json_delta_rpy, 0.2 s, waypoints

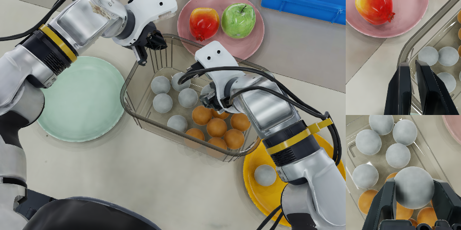R 358 -16 81, 25 42 -87, 83 -56 -3, 33. L 414 97 122, 39 -46 -80, -75 -66 1, 7. Camera 68 -43 695, 35 12 -93, 33 -94 0

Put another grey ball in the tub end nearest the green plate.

{"right": {"position": {"x": 6.2, "y": 20.3, "z": -37.0}, "rotation": {"roll": -0.9, "pitch": -0.8, "yaw": 0.1}, "grip": 0.27}, "left": {"position": {"x": -0.1, "y": -0.2, "z": 0.2}, "rotation": {"roll": 0.1, "pitch": 0.1, "yaw": 0.2}, "grip": 0.00}}
